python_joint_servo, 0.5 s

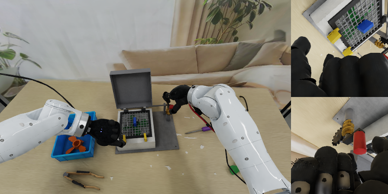R joints -66 -68 71 -88 -67 -25 41, 544 -107 159, -7 42 -90, -98 -17 -1, 40, tips -23 -105 223, -17 -165 199, -1 -115 125, 6 -114 112, 16 -123 109. L joints 48 -34 -25 -97 98 -42 29, 386 140 142, 1 1 -100, 12 -99 -1, 40, tips -14 121 210, 0 167 197, 0 121 121, 2 119 99, 18 123 95. Camera 87 -23 721, 68 5 -74, 1 -100 -5
right.servo_j([-1.146, -1.183, 1.232, -1.531, -1.177, -0.435, 0.723])
right.gripper.move(0.040)
right.move_thumb(-0.023, -0.105, 0.223)
right.move_index(-0.017, -0.165, 0.199)
right.move_middle(-0.001, -0.115, 0.125)
right.move_ring(0.006, -0.114, 0.112)
right.move_little(0.016, -0.123, 0.109)
left.servo_j([0.834, -0.590, -0.437, -1.701, 1.717, -0.738, 0.504])
left.gripper.move(0.040)
left.move_thumb(-0.014, 0.121, 0.210)
left.move_index(0.000, 0.167, 0.197)
left.move_middle(0.000, 0.121, 0.121)
left.move_ring(0.002, 0.119, 0.099)
left.move_little(0.018, 0.123, 0.095)

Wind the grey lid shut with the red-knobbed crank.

right.servo_j([-1.160, -1.184, 1.221, -1.501, -1.202, -0.437, 0.682])
right.gripper.move(0.000)
right.move_thumb(-0.011, -0.117, 0.221)
right.move_index(-0.009, -0.153, 0.193)
left.servo_j([0.884, -0.374, -0.450, -1.813, 1.720, -0.678, 0.618])
left.gripper.move(0.057)
left.move_thumb(-0.023, 0.112, 0.210)
left.move_index(-0.006, 0.176, 0.200)
